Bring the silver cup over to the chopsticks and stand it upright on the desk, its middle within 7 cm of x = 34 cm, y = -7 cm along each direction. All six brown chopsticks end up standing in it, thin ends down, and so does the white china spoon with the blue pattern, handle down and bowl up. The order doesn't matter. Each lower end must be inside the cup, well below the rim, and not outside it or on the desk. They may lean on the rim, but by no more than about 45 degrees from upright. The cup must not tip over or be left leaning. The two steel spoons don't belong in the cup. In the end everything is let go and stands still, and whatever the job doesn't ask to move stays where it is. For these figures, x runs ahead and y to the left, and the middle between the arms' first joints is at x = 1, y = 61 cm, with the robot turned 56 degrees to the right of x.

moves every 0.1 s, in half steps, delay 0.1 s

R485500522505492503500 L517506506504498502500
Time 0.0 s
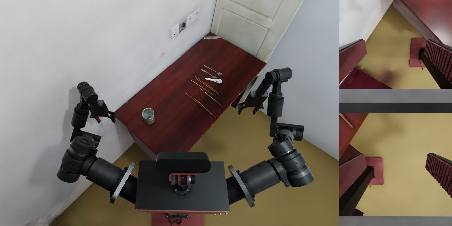C561 R618776405499600499600501502087e644744360 L395776387502600497600498498088e368748350

R467496544511484505500 L534512512509498504500
R448494570514476507500 L571522524518496509500e510500503
R433490590520470510500e502474523 L599532533525494512500e522500509
R425490599522468511500e500474522 L616536532532496516500
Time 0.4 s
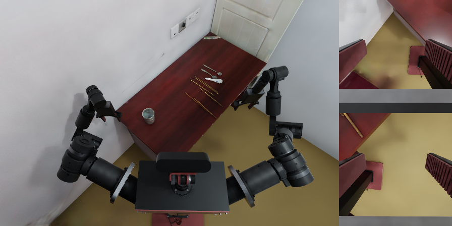C561 R611777416495600507599504516087e643743362 L405779392497600507600503503087e372749351

R424490605524464510500 L630538531537496516500
R422492604523464511500 L634536522542498514500
R419490605523464511500 L637534512547498512500
R419490605523466511500 L622528493553502506500
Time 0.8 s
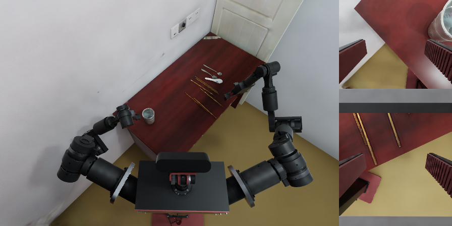C561 R596776438484596521590505543087e641739366 L431786398485592535599511511087e384752352

R418490607523466511500 L606524483555506502500
R422490600522468511500 L585522468552510499500
R426488595521470512500 L569516465552510494500e505534440
R438490576515476510500 L550514467543510494500e498530441
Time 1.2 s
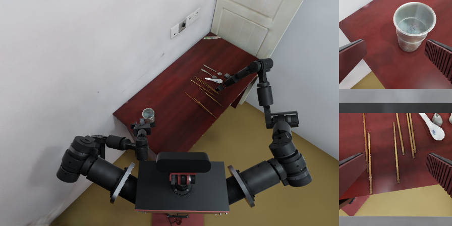C561 R579775462470590532574501567087e636736371 L453789395488568573599504513087e392758346

R452490557512482508500 L535512470531508495500
R471490528506490505500 L517508484516506499500
R487492509 L503504495
R493494501
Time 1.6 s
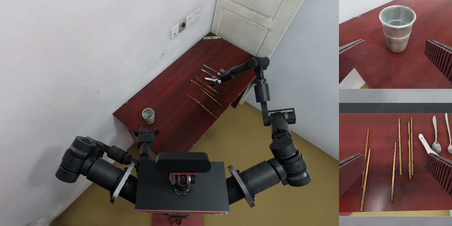C561 R574774469464587534568499573087e633734373 L458791391493557582600500509087e392761340

R496494500
R496492500
R493492501
R496496500
hold
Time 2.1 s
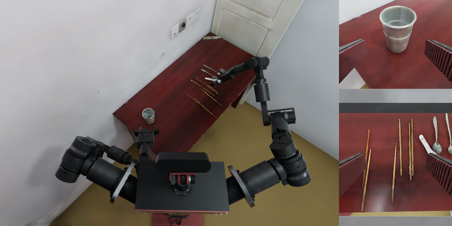C561 R573774469464587534568499573087e633734372 L458791391493557582600500509087e391760340

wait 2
R499514479500502500460 L502512514
R500530460500502500460 L502522528
R500554431500504500460 L498532539
R499568412500506500463 L499538547e482498496
